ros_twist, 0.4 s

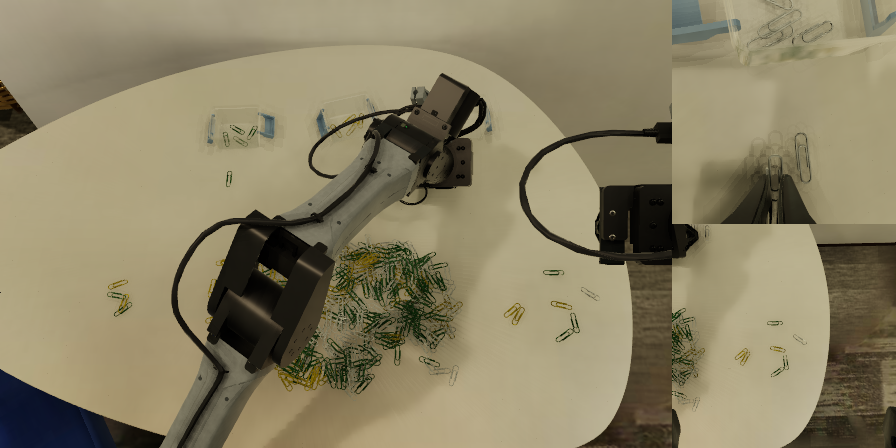R 273 -281 293, 43 -1 -90, -1 -100 0, 98. L 499 -126 22, 40 -31 -86, -15 -95 27, 7. Camera 3 -5 853, 44 4 -90, 2 -100 -4

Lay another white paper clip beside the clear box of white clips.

right_twist: {linear: {x: 0.000, y: 0.000, z: 0.000}, angular: {x: 0.00, y: 0.00, z: 0.00}}
right_gripper: {position: 0.098}
left_twist: {linear: {x: -0.001, y: 0.001, z: -0.007}, angular: {x: 0.00, y: 0.00, z: 0.00}}
left_gripper: {position: 0.022}
